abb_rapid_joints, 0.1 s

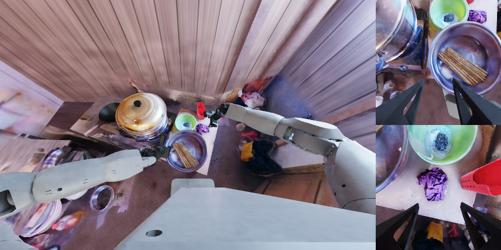R joints -57 -36 92 68 -24 -21 43, 612 -126 117, 4 37 -93, 100 -8 0, 88. L joints 34 70 -85 -128 91 19 -50, 352 209 219, 45 -12 -89, -26 -96 0, 60. Torso joints -123. Base. Head 0 62. Camera 161 59 905, 47 0 -88, 0 -100 0
T_ROB_R: MoveAbsJ [-57.0,-36.3,92.4,68.1,-23.5,-21.1,43.3], vmax, fine, tool0;
T_ROB_R: g_MoveTo 88.1;
T_ROB_L: MoveAbsJ [34.2,70.2,-84.8,-128.1,90.7,18.8,-50.0], vmax, fine, tool0;
T_ROB_L: g_MoveTo 59.7;
Set_torso [-123.3];
Set_base [0.0,0.0,0.0];
Set_head [0.0,61.9];

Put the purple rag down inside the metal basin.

T_ROB_R: MoveAbsJ [-56.5,-35.9,91.4,67.1,-21.9,-20.4,45.0], vmax, fine, tool0;
T_ROB_R: g_MoveTo 89.9;
T_ROB_L: MoveAbsJ [33.9,70.9,-85.0,-128.9,90.1,18.0,-50.0], vmax, fine, tool0;
T_ROB_L: g_MoveTo 60.2;
